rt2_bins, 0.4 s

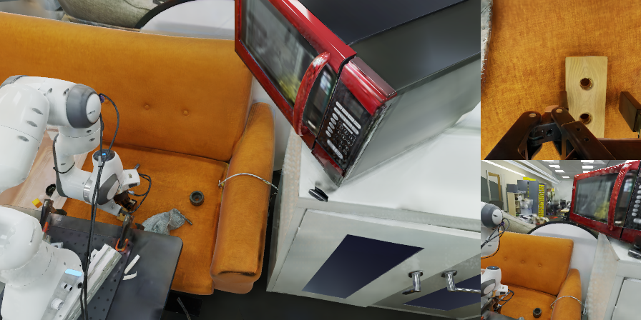R 338 47 70, -14 4 -99, 21 98 1, 55. Camera -107 -520 1339, 51 10 -85, 19 -98 0

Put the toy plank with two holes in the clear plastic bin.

0 128 128 128 129 128 128 95
